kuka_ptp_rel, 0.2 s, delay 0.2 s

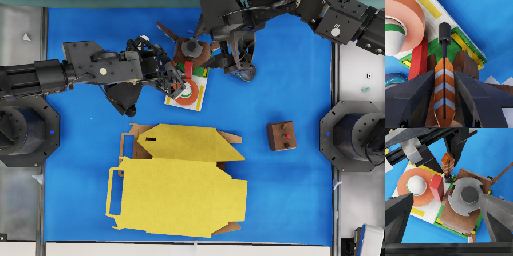R joints -35 6 11 38 49 -66, 185 -28 204, -13 63 -77, 98 22 1, 64. L joints 17 10 16 12 45 147, 167 51 112, 25 -25 -94, 73 68 1, 17. Camera 3 -3 722, 2 0 -100, 2 -100 0

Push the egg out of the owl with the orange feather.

R: PTP_REL {A1 0.01, A2 -0.08, A3 -0.02, A4 -0.05, A5 0.07, A6 0.09}
R: GRIP(63.7)
L: PTP_REL {A1 -0.19, A2 0.07, A3 0.02, A4 0.49, A5 -0.01, A6 -0.50}
L: GRIP(0.0)
